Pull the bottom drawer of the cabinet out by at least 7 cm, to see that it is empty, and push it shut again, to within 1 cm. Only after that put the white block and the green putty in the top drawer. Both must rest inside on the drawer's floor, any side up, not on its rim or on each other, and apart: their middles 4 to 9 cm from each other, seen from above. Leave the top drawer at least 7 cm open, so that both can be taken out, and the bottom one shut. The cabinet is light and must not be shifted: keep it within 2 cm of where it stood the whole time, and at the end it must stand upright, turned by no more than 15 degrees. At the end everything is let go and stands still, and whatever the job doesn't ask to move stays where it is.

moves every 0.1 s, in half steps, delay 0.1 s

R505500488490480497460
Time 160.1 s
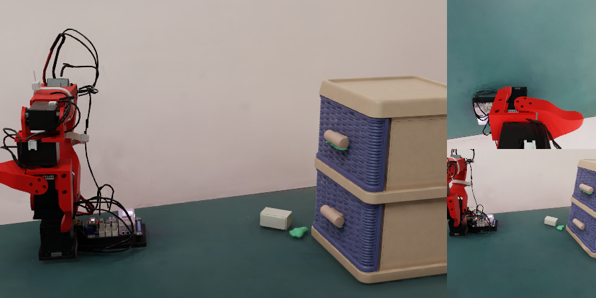C517 R458565393495600508402497482075

R510498479478464496460
R521498468468442493460
R527500460460424493463
R535498463458420493478
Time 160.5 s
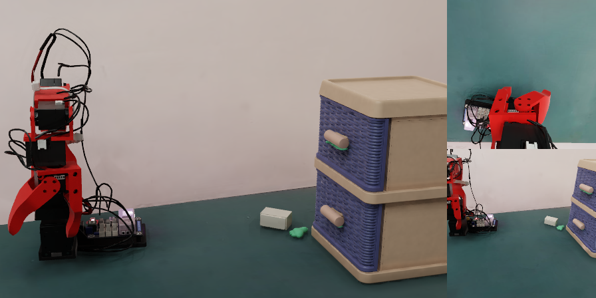C517 R464564386503598482421491439029

R541498465458422493487
R548498472457422490495
R554500480456422492500
R557500487456422492500
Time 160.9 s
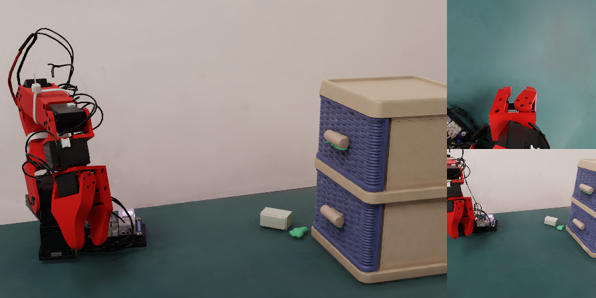C517 R475563379530585457469466411020

R561500491456426492500
R560500501457430490500
R559502509459436489500
R559502515459440487500
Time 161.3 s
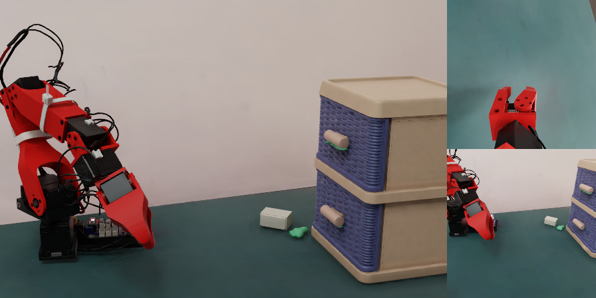C517 R490561380563563454509436424020

R557504519459442489500
R556502527459446485500
R558500533461448483500
R557502541458448478500
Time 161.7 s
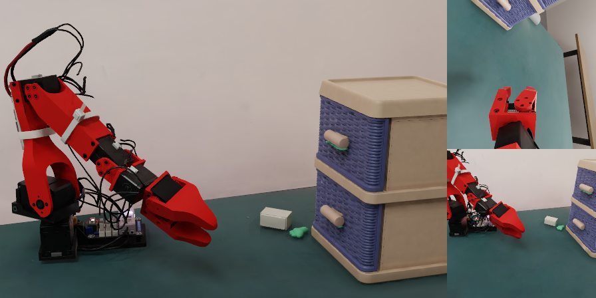C517 R502561387586540469525413457020

R556502549456450476500
R558502555458452473500
R557500561461456467500
R554508549474470474500
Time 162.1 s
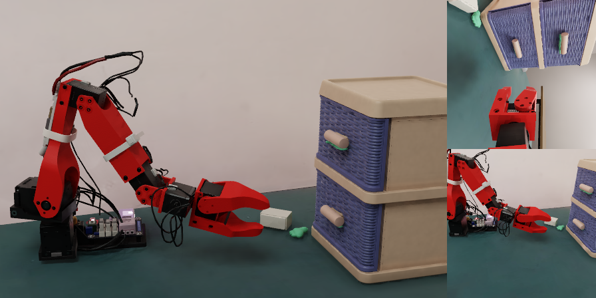C517 R515561399599513494513401494020

R554510532488482477500
R545510518493490483500
R535510509497496490500
R518504501
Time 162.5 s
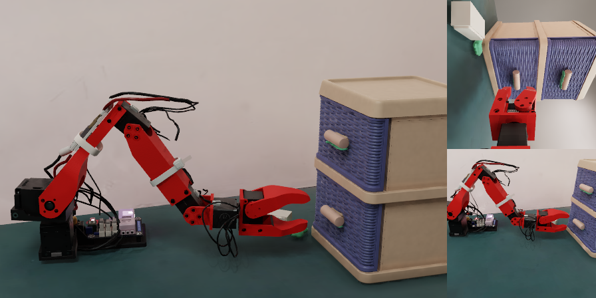C517 R523563403600501501501400498020

R504502498
hold
R500502496
R500502496
R500500496
R500500496
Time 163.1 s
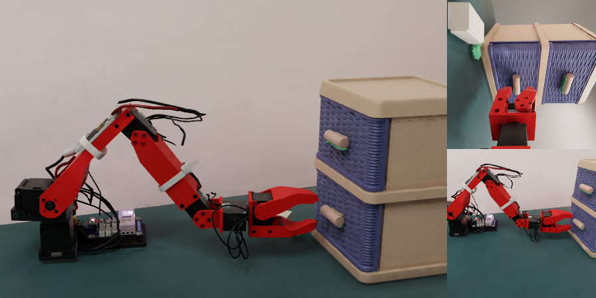C517 R524563404600501501501400498020

hold
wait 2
R507502493500504500500
R511502487
R515502489500504500500
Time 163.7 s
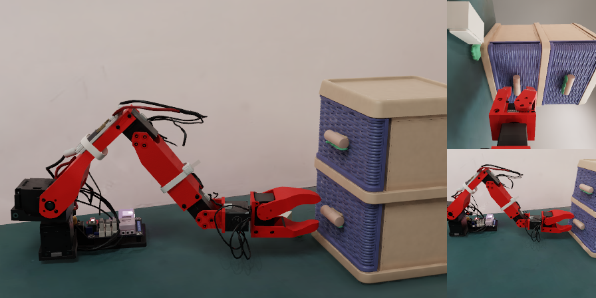C517 R525563404600501501501400499020

R521502490502504500500
R519504491
R513502493
R506502495
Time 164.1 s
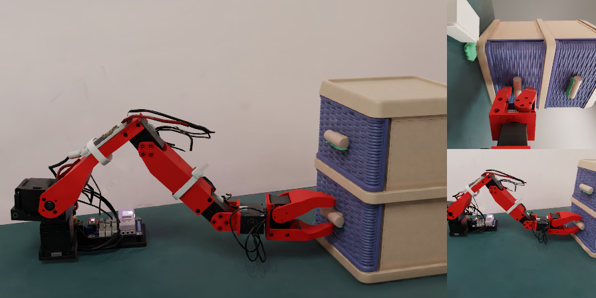C517 R529564403600502500502400499020

R502500496
R500502496500502502480
R500500496500502502480
R500506496502502504485
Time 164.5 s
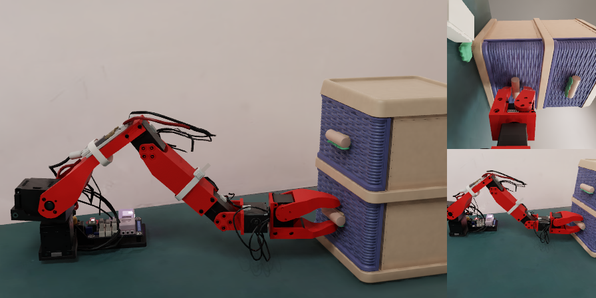C517 R529563402600500500500400498011

R500504496500502502490
R500504498500502502490
R498504498500502502490
R490502495
R484498495
R471496490500504500490
R463500487500506502490
